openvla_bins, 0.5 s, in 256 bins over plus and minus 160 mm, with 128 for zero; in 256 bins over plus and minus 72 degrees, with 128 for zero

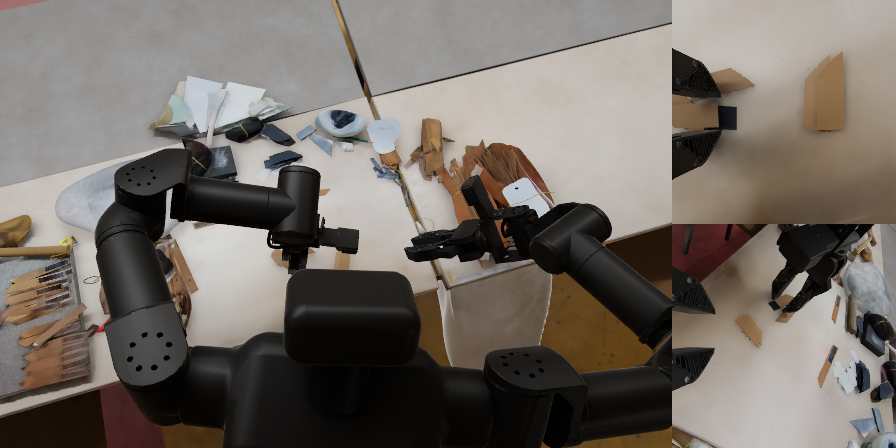R 168 47 1233, -76 15 63, 49 -50 71, 33. L -93 83 1328, -8 34 94, -7 93 -35, 32. Camera 1295, 2 -34 -94

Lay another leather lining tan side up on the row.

128 128 128 128 128 128 80 128 127 127 129 128 128 32
